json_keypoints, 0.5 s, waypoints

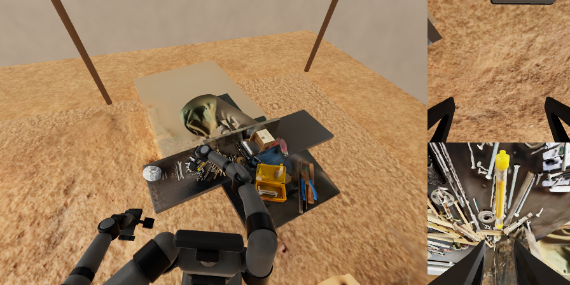R 583 84 93, 33 -10 -94, 50 86 8, 29. L 125 370 140, 1 0 -100, -100 0 -1, 89. Camera -117 -14 1102, 64 3 -77, 6 -100 1
{"right": {"points": [543.2, 96.7, 205.2, 571.2, 63.4, 90.8, 595.6, 105.5, 94.9]}, "left": {"points": [124.0, 369.8, 260.2, 70.8, 370.3, 139.5, 180.0, 370.1, 140.8]}}

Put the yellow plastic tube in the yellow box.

{"right": {"points": [546.5, 103.3, 130.7, 574.1, 69.3, 16.3, 599.1, 111.8, 20.3]}, "left": {"points": [124.0, 369.6, 260.2, 70.8, 370.1, 139.5, 180.0, 369.9, 140.8]}}
